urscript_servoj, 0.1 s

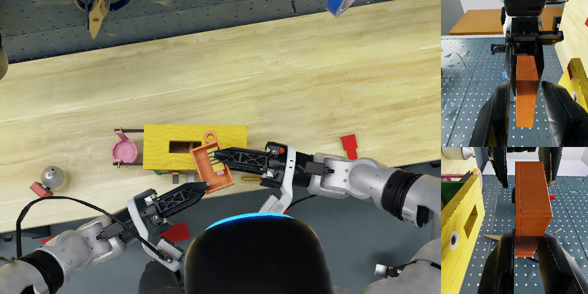R joints -46 -49 73 5 -50 -16 -38, 230 19 181, 26 96 1, -1 0 100, 18. L joints -36 71 -75 -7 57 -13 52, 189 48 180, 35 -94 5, 4 -4 -100, 29. Camera 103 32 1029, 17 -2 -99, -11 -99 0
servoj([-0.8082, -0.8609, 1.2754, 0.0848, -0.8697, -0.2789, -0.6663]) # right
rq_move(200) # right
servoj([-0.6224, 1.2335, -1.3016, -0.1180, 0.9886, -0.2229, 0.9020]) # left
rq_move(166) # left

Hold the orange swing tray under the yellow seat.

servoj([-0.8129, -0.8610, 1.2802, 0.0924, -0.8781, -0.2920, -0.6731]) # right
rq_move(255) # right
servoj([-0.5066, 1.2317, -1.2739, -0.2418, 0.9458, -0.0252, 0.8149]) # left
